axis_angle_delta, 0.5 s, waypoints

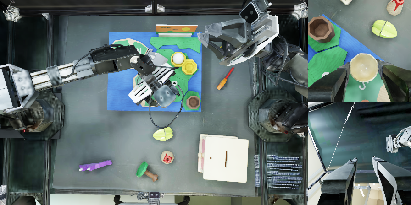R 169 -110 440, 20 94 28, -19 32 -93, 22. L 57 -27 158, -47 -37 -80, -65 76 3, 37. Camera 6 -14 861, 5 2 -100, 0 -100 -2

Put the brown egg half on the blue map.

right position: -0.5 -0.5 2.4; rotation: 0.72 -0.69 0.02 3.1; gripper: 2.1
left position: 10.2 -8.6 1.5; rotation: -0.27 0.13 0.95 24.1; gripper: 2.3
